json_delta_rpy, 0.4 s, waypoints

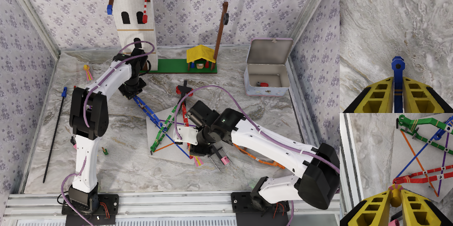R 165 -68 129, 4 34 -94, 99 -11 1, 14. L 440 172 56, 13 12 -98, 65 -76 -1, 10. Camera -152 2 953, 49 1 -87, -1 -100 -2

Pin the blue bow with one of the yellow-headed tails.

{"right": {"rotation": {"roll": -0.4, "pitch": 0.1, "yaw": -0.3}, "grip": 0.00}, "left": {"position": {"x": -16.2, "y": -12.3, "z": -4.0}, "rotation": {"roll": -0.3, "pitch": -0.2, "yaw": 1.3}, "grip": 0.00}}
